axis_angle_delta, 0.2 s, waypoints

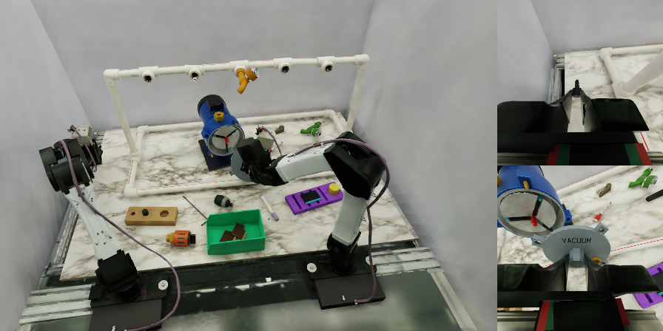R 358 -90 139, 92 -7 -38, -16 -96 -22, 28. L 553 489 81, 98 -10 -17, -10 -100 0, 17. Camera -425 22 886, 71 -9 -70, -12 -99 0

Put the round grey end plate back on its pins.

right position: 0.3 3.0 3.3; rotation: -0.22 -0.85 0.48 16.8; gripper: 0.0
left position: 0.0 0.0 0.0; rotation: -0.17 -0.83 0.53 0.1; gripper: 0.0
